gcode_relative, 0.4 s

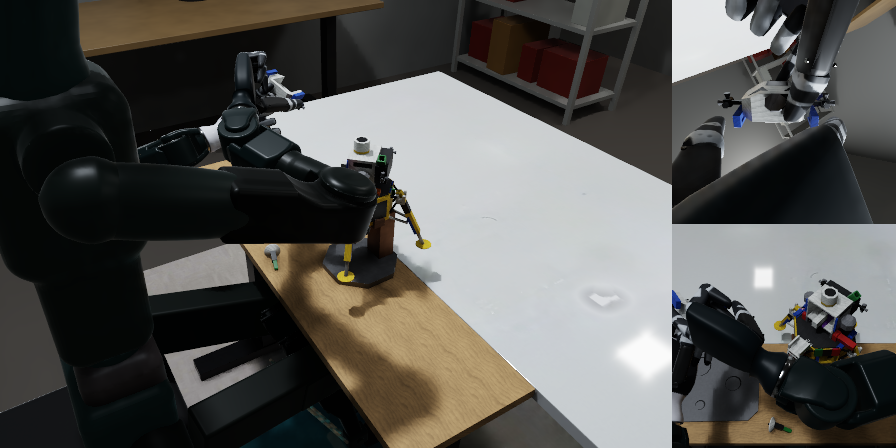R 415 159 345, 83 52 -20, -40 80 45, 90, tips -21 18 211, -15 125 208, -28 67 143, -46 80 131, -69 90 130. L 426 177 313, 67 -37 64, 73 48 -49, 56, tips 3 53 219, -1 127 214, 16 74 153, 34 84 140, 58 94 142. Camera -34 -789 747, 42 69 -58, 85 -52 -1

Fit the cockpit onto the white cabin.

T1 G91 G1 X6.3 Y3.6 Z-1.7 A0.0 B0.0 C0.0 S95.8
T2 G91 G1 X0.0 Y0.0 Z0.0 A0.0 B0.0 C0.0 S9.3
